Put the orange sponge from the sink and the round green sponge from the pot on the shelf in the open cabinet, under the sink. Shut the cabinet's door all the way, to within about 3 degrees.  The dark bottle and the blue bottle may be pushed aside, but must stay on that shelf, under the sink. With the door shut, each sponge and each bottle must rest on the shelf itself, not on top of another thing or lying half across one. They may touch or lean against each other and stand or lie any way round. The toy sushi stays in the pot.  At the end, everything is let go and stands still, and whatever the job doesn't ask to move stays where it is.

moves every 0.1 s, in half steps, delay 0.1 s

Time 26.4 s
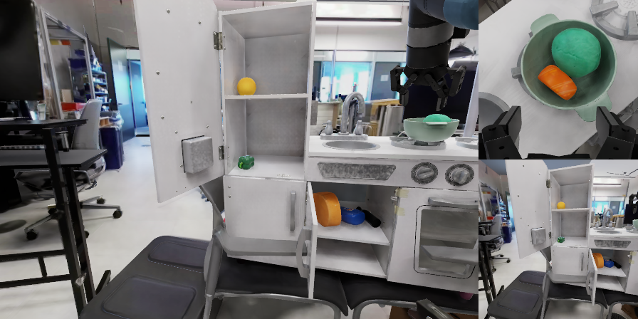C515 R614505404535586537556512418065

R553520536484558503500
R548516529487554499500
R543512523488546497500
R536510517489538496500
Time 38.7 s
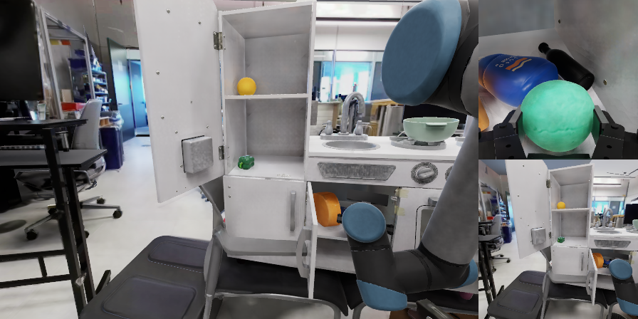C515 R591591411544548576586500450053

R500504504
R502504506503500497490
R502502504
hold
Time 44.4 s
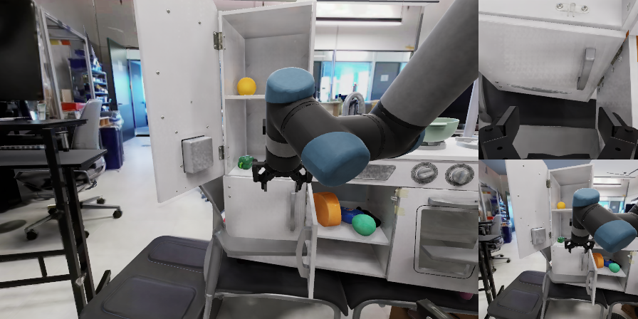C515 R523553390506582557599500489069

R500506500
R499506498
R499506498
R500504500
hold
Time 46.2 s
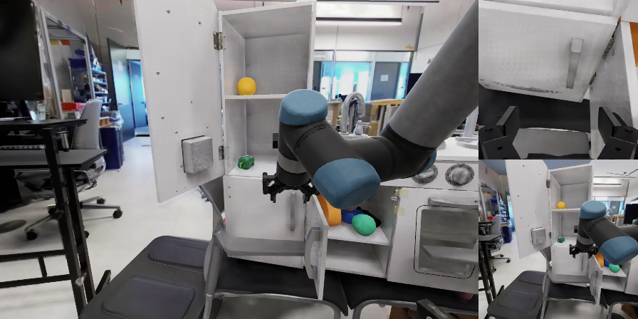C515 R530561391506582558599500490069

R532500499
R533496501
R534494503
R535494505
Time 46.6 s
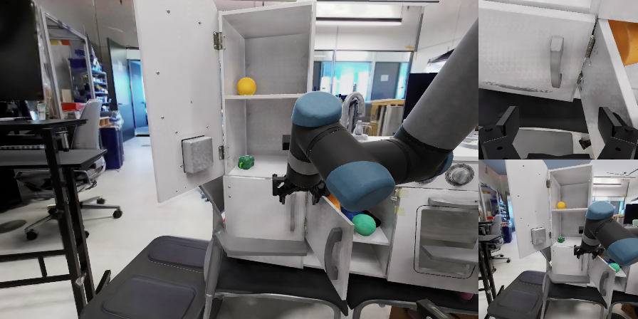C515 R536562391506582557599500490069

R532494504
R532494504
R532494504
R535494505
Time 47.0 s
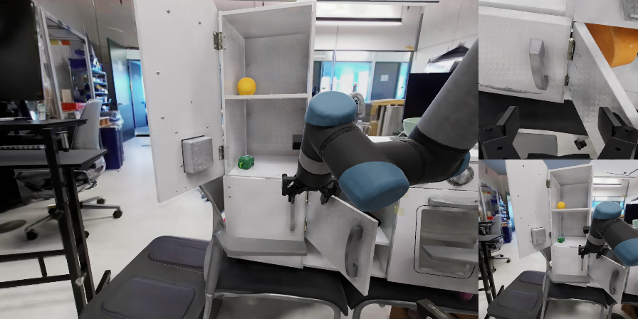C515 R542562391506582557599500490069

R533494505
R533494505
R532492508
R534492507
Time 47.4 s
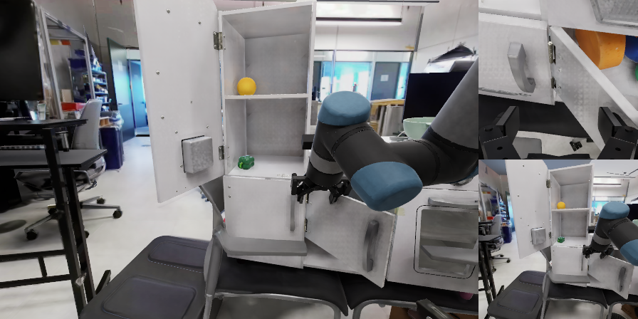C515 R547562392506582557599500490069

R534492507
R533494505
R532494508
R532494508
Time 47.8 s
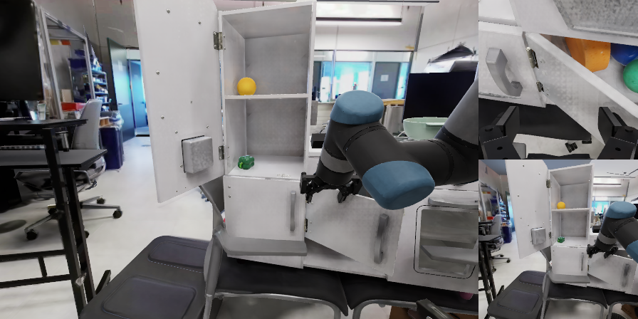C515 R553562393506582557599500490069

R532494508
R532494508
R533494510
R534492509
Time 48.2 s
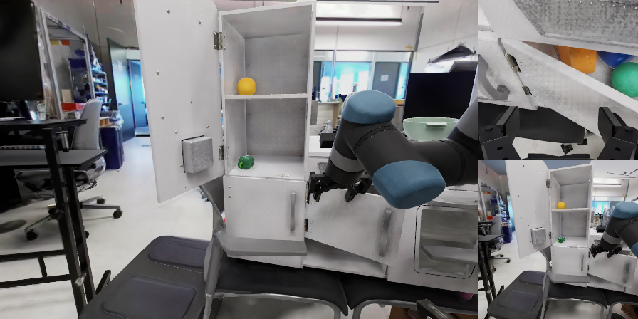C515 R559562394506582557599500490069

R532492508
R532492508
R531494511
R533494512
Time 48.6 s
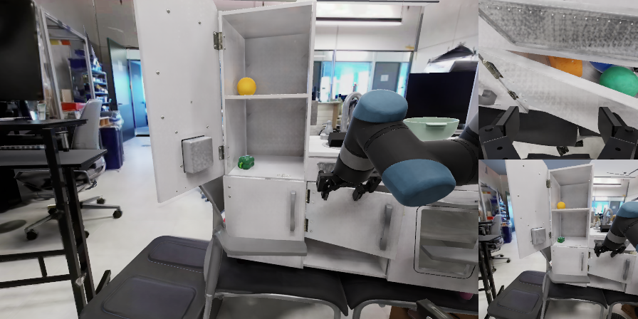C515 R564562396506582557599500490069

R531494511
R533494510
R531494511
R533494512
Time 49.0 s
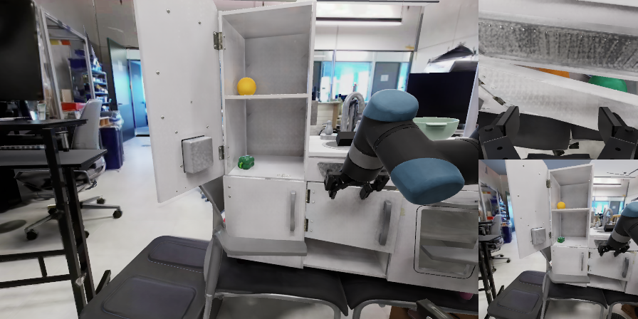C515 R570562397506582557599500490069

R531494511
R520494506
R508494503
R501494502
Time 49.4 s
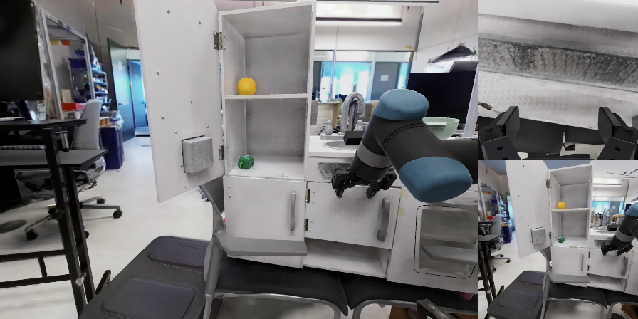C515 R575562399506582557599500490069

R501494502
R498484494
R496476486
R496470480
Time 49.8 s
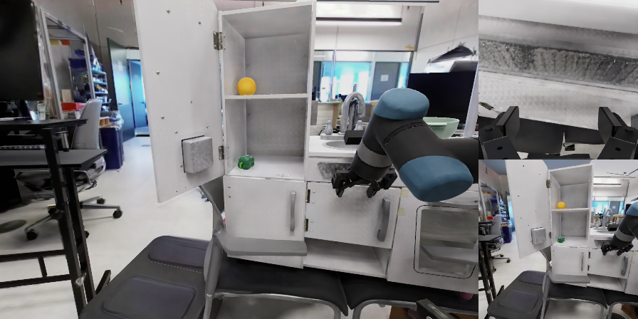C515 R574561398506582557599500490069

R496478486
R495476485
R495476483
R495470478
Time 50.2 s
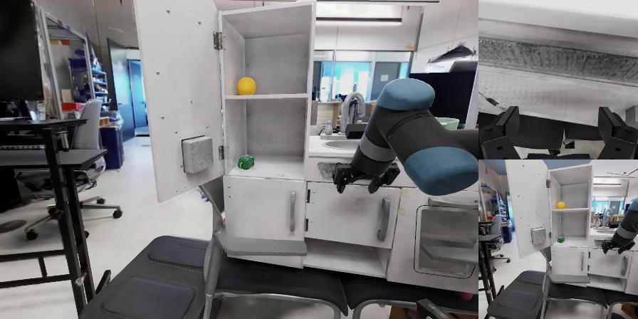C515 R574557395506582557600500490069

R495478485
R495476485
R495476483
R493470479
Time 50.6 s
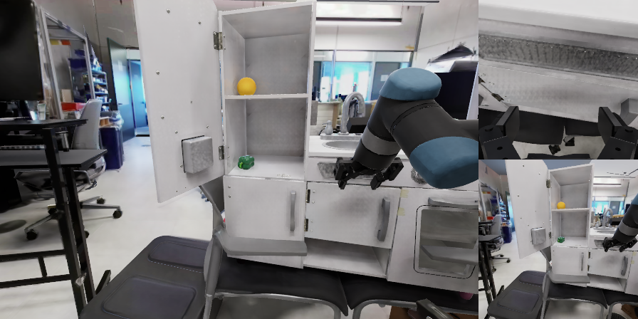C515 R573553393506582557600500490069

R495478485
R496488491
R498496496
hold
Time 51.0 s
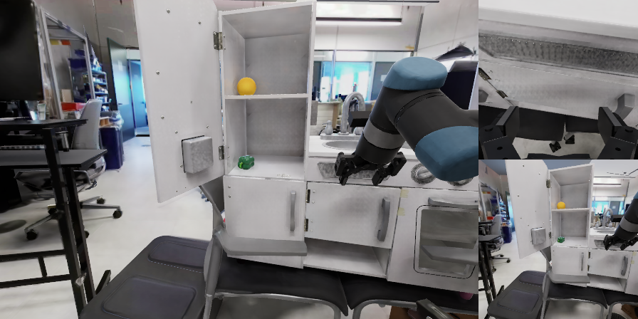C515 R572550390506582557600500490069

hold
hold
hold
hold
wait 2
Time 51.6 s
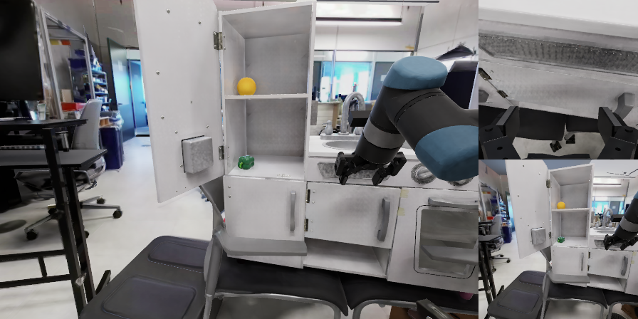C515 R572550390506582557599500490069

hold
hold
hold
hold
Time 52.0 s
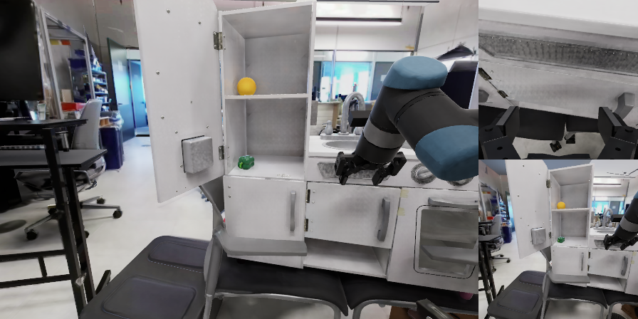C515 R572549390506582557599500490069

hold
hold
hold
hold
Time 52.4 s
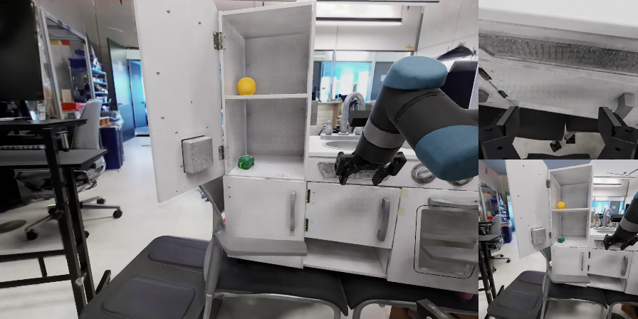C515 R572549390506582557599500490069

done
